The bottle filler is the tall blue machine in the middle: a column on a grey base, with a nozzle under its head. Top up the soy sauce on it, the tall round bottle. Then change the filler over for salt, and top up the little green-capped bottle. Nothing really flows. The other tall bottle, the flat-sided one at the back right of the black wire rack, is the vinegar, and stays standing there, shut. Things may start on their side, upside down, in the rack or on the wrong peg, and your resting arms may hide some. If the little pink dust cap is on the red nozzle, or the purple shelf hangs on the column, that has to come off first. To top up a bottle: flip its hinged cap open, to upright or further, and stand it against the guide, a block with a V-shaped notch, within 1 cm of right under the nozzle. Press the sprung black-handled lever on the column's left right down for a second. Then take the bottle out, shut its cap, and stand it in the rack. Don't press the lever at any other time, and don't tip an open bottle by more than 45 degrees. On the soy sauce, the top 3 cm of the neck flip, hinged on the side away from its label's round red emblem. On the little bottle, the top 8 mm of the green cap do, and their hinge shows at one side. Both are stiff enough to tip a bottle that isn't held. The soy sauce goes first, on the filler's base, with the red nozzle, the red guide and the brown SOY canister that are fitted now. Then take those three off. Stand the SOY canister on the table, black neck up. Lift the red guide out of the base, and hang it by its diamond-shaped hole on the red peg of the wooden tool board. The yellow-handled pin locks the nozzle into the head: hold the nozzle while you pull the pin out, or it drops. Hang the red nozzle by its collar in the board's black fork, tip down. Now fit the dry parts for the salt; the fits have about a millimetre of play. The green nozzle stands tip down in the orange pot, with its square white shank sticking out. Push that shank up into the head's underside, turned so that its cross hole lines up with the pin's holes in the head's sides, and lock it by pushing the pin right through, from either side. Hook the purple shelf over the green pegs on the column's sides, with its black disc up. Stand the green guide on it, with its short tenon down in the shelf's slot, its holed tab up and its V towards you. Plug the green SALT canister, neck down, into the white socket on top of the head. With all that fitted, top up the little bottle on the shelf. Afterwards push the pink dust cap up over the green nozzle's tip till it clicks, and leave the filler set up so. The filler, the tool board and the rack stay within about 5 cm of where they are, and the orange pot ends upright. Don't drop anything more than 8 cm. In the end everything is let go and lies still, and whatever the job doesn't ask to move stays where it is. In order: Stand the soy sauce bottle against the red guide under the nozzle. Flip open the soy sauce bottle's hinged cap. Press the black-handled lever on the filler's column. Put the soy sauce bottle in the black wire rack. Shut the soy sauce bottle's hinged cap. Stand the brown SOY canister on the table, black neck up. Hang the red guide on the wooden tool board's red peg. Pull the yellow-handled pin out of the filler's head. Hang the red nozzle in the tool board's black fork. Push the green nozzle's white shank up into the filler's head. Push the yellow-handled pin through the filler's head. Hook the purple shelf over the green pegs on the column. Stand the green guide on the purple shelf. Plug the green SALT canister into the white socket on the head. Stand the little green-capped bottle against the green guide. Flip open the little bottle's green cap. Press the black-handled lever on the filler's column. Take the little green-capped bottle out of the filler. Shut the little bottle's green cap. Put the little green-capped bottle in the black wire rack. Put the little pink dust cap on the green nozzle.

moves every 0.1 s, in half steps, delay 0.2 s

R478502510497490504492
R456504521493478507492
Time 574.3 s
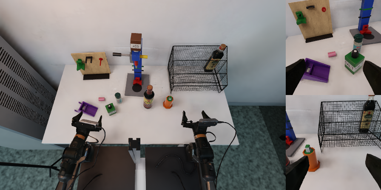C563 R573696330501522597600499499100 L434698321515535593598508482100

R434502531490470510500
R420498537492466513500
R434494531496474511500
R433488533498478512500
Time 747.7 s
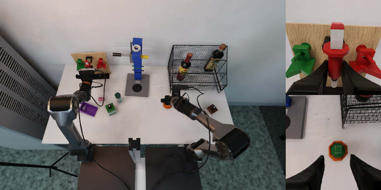C563 R546710354502585553600500496045 L419694401496514599600494505020

hold
hold
hold
hold
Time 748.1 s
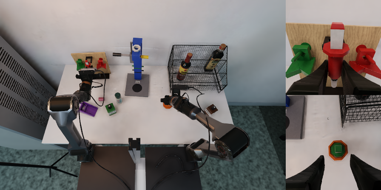C563 R546710354502585552600500495045 L419694401496514599600494505020

hold
hold
L497500506
L494500511
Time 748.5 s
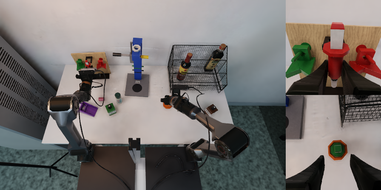C563 R546710354503585552600500495045 L419694401496514599600494505020

L496500510
L497502504
L500504500
L499504506
L498502512
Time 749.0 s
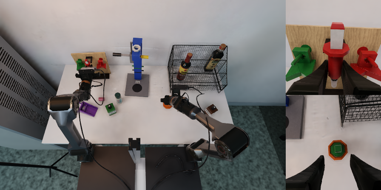C563 R546710354503585552600500495045 L418694403496514599600495505020

L498504514
L500504514
L499504516
L500504514
L500502514
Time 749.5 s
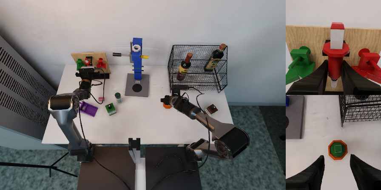C563 R546710354503585552600500495045 L418694405496514599600495505020

L500502514
L500504514
L500504514
L499504516
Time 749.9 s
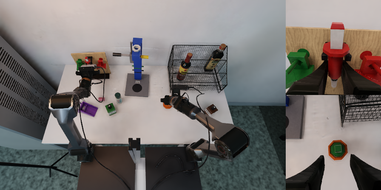C563 R546710354503585552600500495045 L418694407496514599600495505020

L500502514
L500504514
L500506514
L500512510
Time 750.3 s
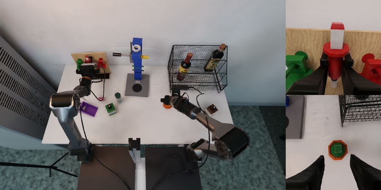C563 R546710354503585552600500495045 L417694410496514599600495505020

L501518506
L502516502
L502508500
hold
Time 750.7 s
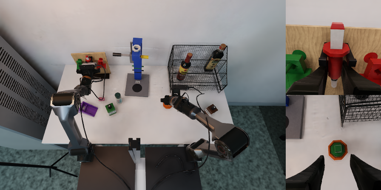C563 R546710354503585552600500495045 L417696411496515599600495505020

hold
hold
L502502500502498500514
L502502500502498500512
L500502500500498500508
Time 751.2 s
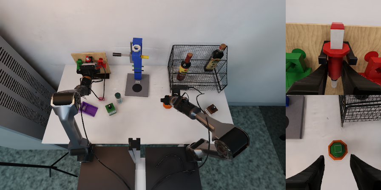C563 R546710354503585552600500495045 L417696411496514599600494505026

hold
hold
hold
hold
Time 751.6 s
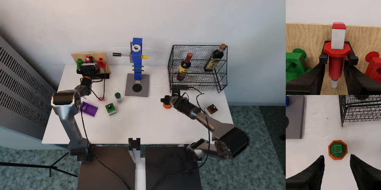C563 R546710354503585552600500495045 L417696411495514599600494506031

hold
hold
hold
R502502513503496496500
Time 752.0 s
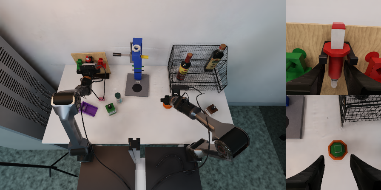C563 R546710354503585552600500496045 L417696411495514599600494506031

R506506521505494495500
R506514525505494497500
R501516527504494499500
R498516522
R499516518
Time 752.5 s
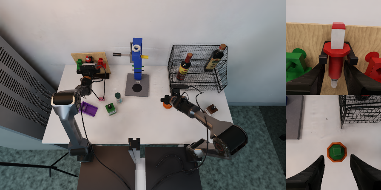C563 R546712356503585552600498497045 L417696411495514599600494506031

R500510514
R500510514
R500512512
R500514512
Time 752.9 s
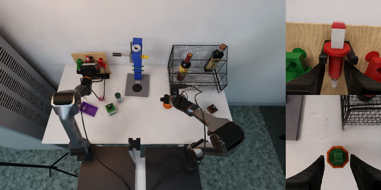C563 R546715358503585552600497500045 L417696411495514599600494506031

R500510510
R501506506
R502504502
R502502502
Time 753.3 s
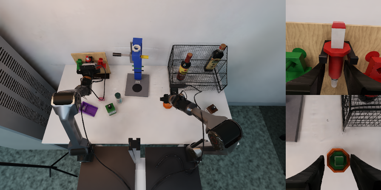C563 R546716360503585553600497500045 L417696411495514599600494506031

R502502502502502502460
R502502500502500500460
R502504498500500500469
R502504498500500500487
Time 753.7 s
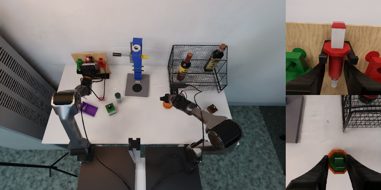C563 R546716360503584554600497499014 L417696411495514599600494506031

R500502498500500500487
R500502498500500500487
hold
hold
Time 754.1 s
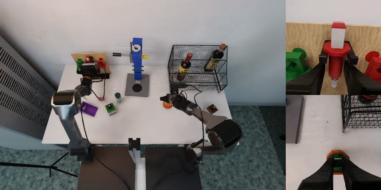C563 R546716361502584554600498499014 L417696411495514599600494506031

R501502496
hold
hold
hold
hold
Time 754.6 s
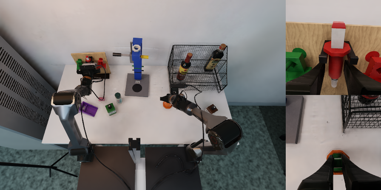C563 R546716360502584554600498500014 L417696411495514599600494506031

R500480498 L503496470
R500460498 L504494440
R502460498 L505490446
R499442506 L512476445507510507500
R496430510 L520470441510518512500
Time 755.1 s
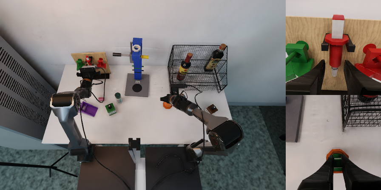C563 R547714359503585552600497499014 L418698403495517598600494506031

R494420511 L542464434511528518500
R494418509 L555458439513534520500
R495434507 L550462456511528518500
R495436507 L554462457511530516520
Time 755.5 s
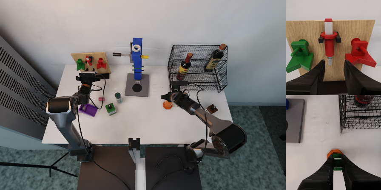C563 R547706359504585552600497498014 L423695394505514599600501494031

R495432507 L560462456511530516520
R495436507 L556464459512528514510
R495438505506494501490 L562464458513530517500
R495444505506490501490 L567462455513532517500
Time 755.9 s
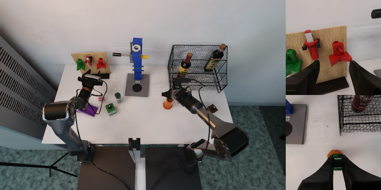C563 R547699359504585552600497498014 L432690387520511597597511479050

R493448505506490501490 L560466458512528514500
R489452506508482499490 L565466454511530516500
R487456506511476498490 L571464452513532517500
R487460506511476498490 L564468456511530516500
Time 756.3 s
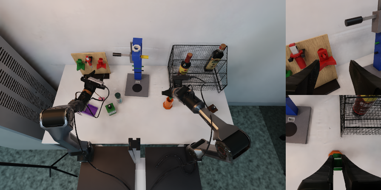C563 R545695359501585553600496504014 L441686381533509594592520466050

R484460507512476500490 L567468455513530517500
R482460509512478502490 L569468451513532517500
R482460511512480502490 L562474456512528514500
R480462511512482502490 L565472452513530517500
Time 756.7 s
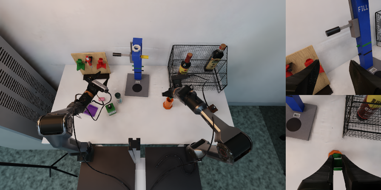C563 R544693358497584554598493517014 L451681373547507588583531453050

R480462511513484504490 L568470449515532519500
R482462511513486504490 L559476455513528517500
R476458510513480504490 L559478453513528517500
R470458507514474502490 L563476450513530519500
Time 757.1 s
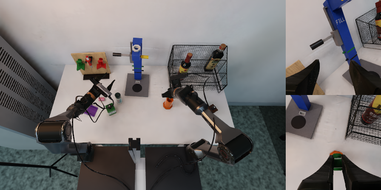C563 R542691358493583555596492525014 L462677365561506579570543442050

R472458509514476502490 L554478457511526516500
R464452508518470501490 L557478455513526519500
R456446507520462499490 L559474455517528521500
R462450508520468501490 L547478465513522517500
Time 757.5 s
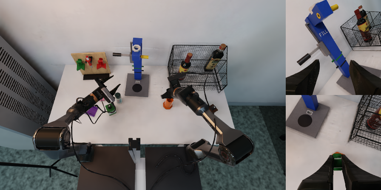C563 R539690357488583555593490536014 L469674358571507570558552437050

R456448507520464501490 L546478467515524517500
R448444505522460500490 L549478466517524519500
R443442502525452498490 L548478468519526520500
R439438502527450499490 L544480471519524520500
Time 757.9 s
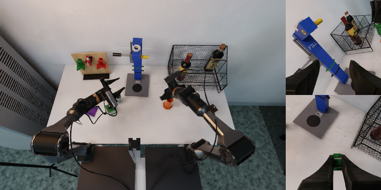C563 R532687357478580556582484555014 L478671351580509559541563434050

R439438502527450497490 L533486483515518517500
R439438500529450497490 L526488488514514515500
R441438500529450497490 L517492497510510512500
R441440500531452497490 L510494500508508510500
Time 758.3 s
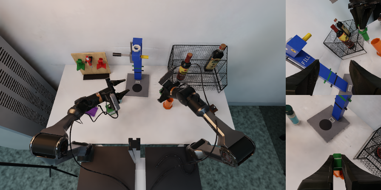C563 R524683355467576556566476571014 L483670348585512552529571436050

R439438500531452497490 L506498501505504507500
R439440500531454495490
R441442500531454495490
R441446500531454495490
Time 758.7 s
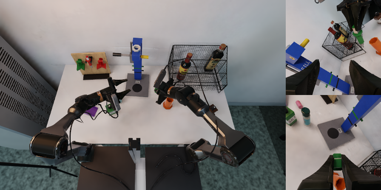C563 R515678353455571554541463583014 L484669348586513549525574438050

R441448500533454496490
R441446500533456496490
R441444498535456496490
R441444498535456496490
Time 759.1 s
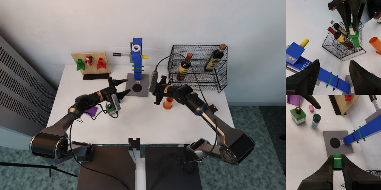C563 R508675351446568550520452586014 L484669348586513549524575438050

R441444498537458498490
R441446498537458498490
R457452501528472501490
R461454501526474502490
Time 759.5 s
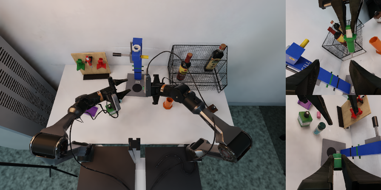C563 R500671348438563546497439579014 L484669348586513549524575438050

R463454502524478502490
R465456502524480504490
R467456502522482504490
R471458503519484505490
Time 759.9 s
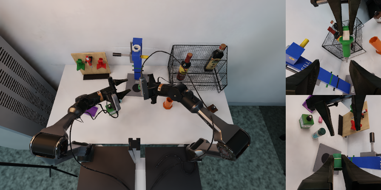C563 R495669347433560543484431571014 L484669348586514549524575438050

R471458501519484505490
R477460502515488505490
R477460502515490505490
R477460504515490505490
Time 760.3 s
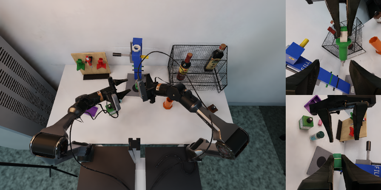C563 R492667346430558541478427565014 L484669348586514549524574438050

R479462502515490505490
R481464505515490507490
R483466503511494508490
R487466506509496508490
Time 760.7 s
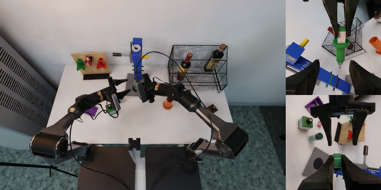C563 R491666346429557540474425561014 L484669348586514549524574438050

R489468506507500507490
R491468507505500507490
R491468507505500507490
R493474505505500505490
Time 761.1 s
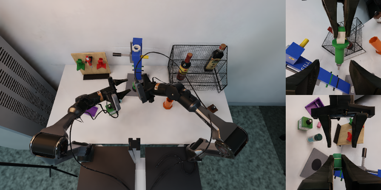C563 R490665346427556540474423559014 L484669348586514549524574438050

R495486503
R498494502
hold
hold
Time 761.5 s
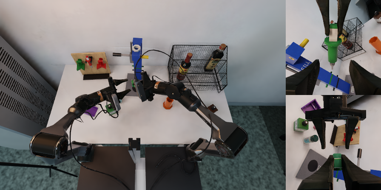C563 R489662346427554541475422557014 L484669348586514549524574438050

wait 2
L512498510503500496500
L525498521503502492500
L528498527506500491500
L517494521505498493500
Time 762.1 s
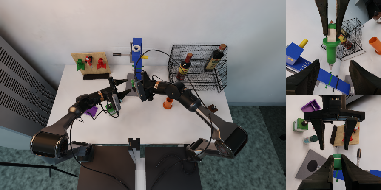C563 R489662346426554541475422557014 L486670349587513548524574437050

L516492515505498495500
L516492511
L518494511
L514496513
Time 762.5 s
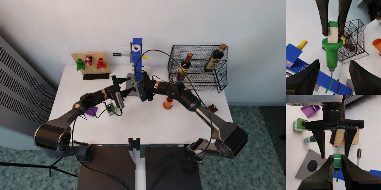C563 R489662346426554541475422557014 L490670352587510548526574438050

L510496512
L510496512
L512496512
L510496510
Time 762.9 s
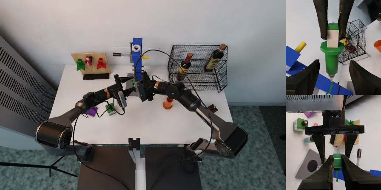C563 R489662346426554541475422557014 L493670353587510548526574438050

L505496509
L499496506
L497496504
L497496504
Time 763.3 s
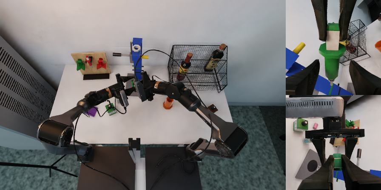C563 R489662346426554541475422557014 L494670354587510548526574438050

L497496504500498498460
L498496502500500498460
L500498502500500500473
L500500498500500500489
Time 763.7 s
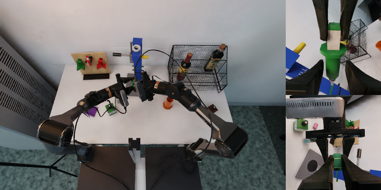C563 R489663346427554541475422558014 L493670355587509549527575439020

L500500498500500500490
L500500498500502500490
hold
hold
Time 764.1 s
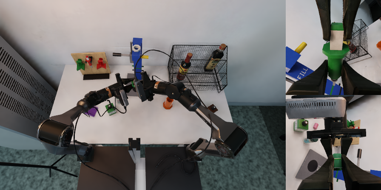C563 R489662346427554541475422557014 L493670355586509549527575439020

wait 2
R500498500500500500530
R500498500500500500530
R500500500500500500523
R500504498498500500505
R501504496
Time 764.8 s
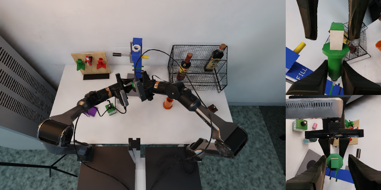C563 R489662347426553542476421557042 L494670354587510548526575439020

R501504496
R500504498
R500504498
R500504498
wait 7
R523486486
R543470473
R541472475
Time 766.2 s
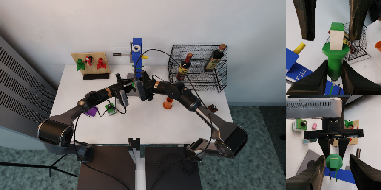C563 R490661345426554541475422558043 L494670354587510548526575439020

R535476484506504501500
R530484493512510502500
R526490502514514502500 L500500510493492491490
R522488512517516505500 L501502520485484483490
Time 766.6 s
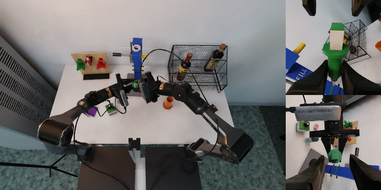C563 R494658342426553542477422558043 L494670354587510548526575439020

R519488518517514505500 L499506530478476476490
R517488517519514505500 L498516534472474473490
R528486527525518506500 L495524538470470472490
R536484537531524509500 L495526540468468472490
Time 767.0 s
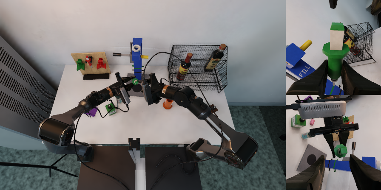C563 R497657344429548551483418554043 L494668359583502556542565436020

R548482549539526511500 L493526539470468472490
R555478556543528511500 L493526537470468472490
R558474561547524512500 L492528535470468474490
R561472568551520513500 L492528535470468474490
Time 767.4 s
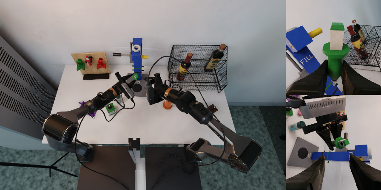C563 R504657350435536567493410542043 L494668366572498570563545437020

R548472571553508513500 L492528535472466475490
R536472573553498513500 L494524535474466473490
R510480571547480508500 L494522533476464474490
R491492565540466505500 L496522534479464472490
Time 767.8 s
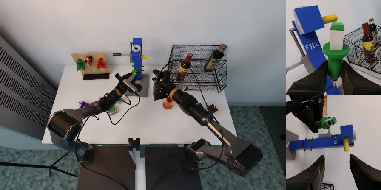C563 R514654363441513580503402518043 L493671372557499582580523445020

R482498558528456505500 L498524534480464474490
R477494549522452504500 L500522533482464477490
R483486529516462503500 L500512522489474484490
R484488520514464502500 L502508525490474488490
